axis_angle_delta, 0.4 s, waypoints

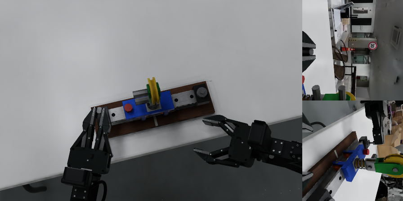R 325 -74 44, 44 79 -42, 87 -49 0, 69. L 402 149 111, 94 -33 4, -33 -94 0, 14. Camera 212 70 825, 27 -5 -96, -19 -98 0

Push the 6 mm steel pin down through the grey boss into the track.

right position: 0.0 0.0 0.0; rotation: -0.67 0.43 -0.60 0.1; gripper: 6.9
left position: 0.0 -0.2 -1.0; rotation: -0.74 0.21 -0.65 0.2; gripper: 0.0
